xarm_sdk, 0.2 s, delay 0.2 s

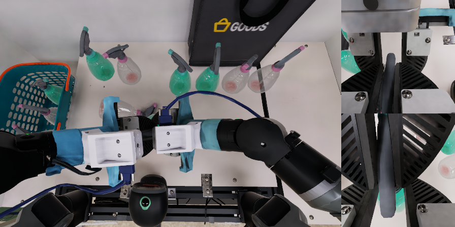R 208 15 183, 14 72 -68, 96 6 26, 31. L 195 20 230, 24 -69 -68, -96 -6 -28, 12. Camera 140 -26 583, 28 1 -96, 1 -100 -1
right.set_servo_cartesian([208.4, 15.0, 183.4, 158.9, -43.5, 108.3])
right.set_gripper_position(280)
left.set_servo_cartesian([194.8, 19.5, 230.2, -157.9, -42.6, -101.9])
left.set_gripper_position(110)

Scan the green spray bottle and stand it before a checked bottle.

right.set_servo_cartesian([209.6, 16.3, 188.7, 158.4, -43.9, 108.6])
right.set_gripper_position(0)
left.set_servo_cartesian([195.6, 19.7, 230.2, -157.6, -42.5, -102.1])
left.set_gripper_position(0)
